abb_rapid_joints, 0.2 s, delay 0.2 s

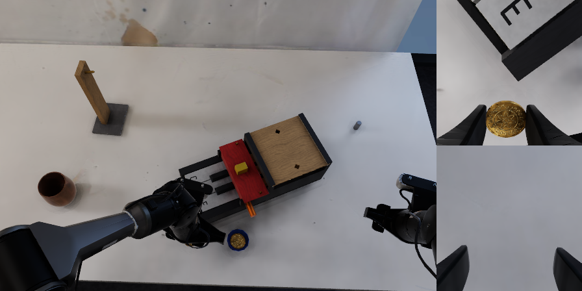R joints -24 66 -33 1 45 -3, 206 -363 119, 28 -10 -96, -31 -95 1, 70. L joints -52 96 -52 -4 48 -32, 181 76 66, -2 -4 -100, -26 -96 4, 33. Camera -7 6 875, 46 2 -89, 3 -100 0
T_ROB_R: MoveAbsJ [-24.3,66.4,-32.8,1.2,44.8,-2.6], vmax, fine, tool0;
T_ROB_R: g_MoveTo 69.6;
T_ROB_L: MoveAbsJ [-51.8,95.7,-51.6,-3.6,48.2,-32.0], vmax, fine, tool0;
T_ROB_L: g_MoveTo 32.8;

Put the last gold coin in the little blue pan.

T_ROB_L: MoveAbsJ [-59.3,103.3,-63.6,-1.8,53.2,-43.8], vmax, fine, tool0;
T_ROB_L: g_MoveTo 26.6;
